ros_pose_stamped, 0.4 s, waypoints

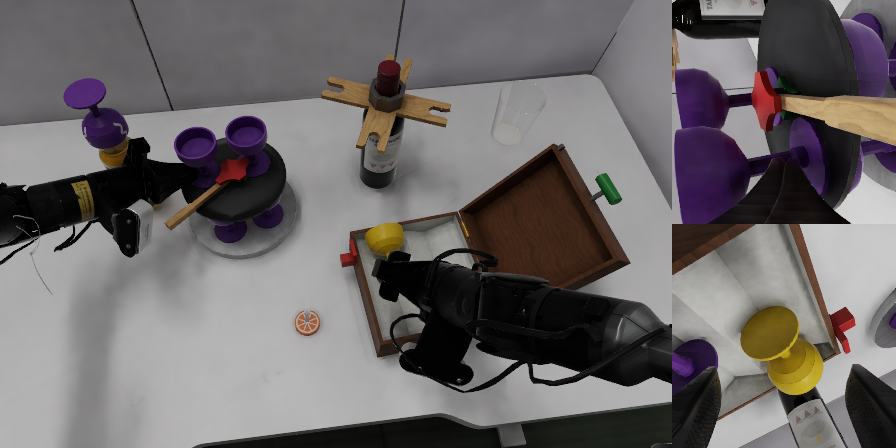R 266 -119 117, 52 17 -84, 26 90 34, 65. L 460 164 119, 48 -79 -38, -19 32 -93, 0. Camera 17 1 694, 51 -5 -86, -10 -99 0
right_pose: {position: {x: 0.2661, y: -0.1189, z: 0.1171}, orientation: {x: 0.173, y: 0.942, z: 0.136, w: 0.253}}
right_gripper: {position: 0.0648}
left_pose: {position: {x: 0.4598, y: 0.1639, z: 0.1193}, orientation: {x: -0.221, y: 0.799, z: -0.537, w: 0.153}}
left_gripper: {position: 0.0000}

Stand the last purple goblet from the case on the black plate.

right_pose: {position: {x: 0.2452, y: -0.1784, z: 0.1057}, orientation: {x: -0.043, y: 0.958, z: -0.030, w: 0.282}}
right_gripper: {position: 0.0641}
left_pose: {position: {x: 0.4594, y: 0.1639, z: 0.1189}, orientation: {x: -0.221, y: 0.799, z: -0.537, w: 0.153}}
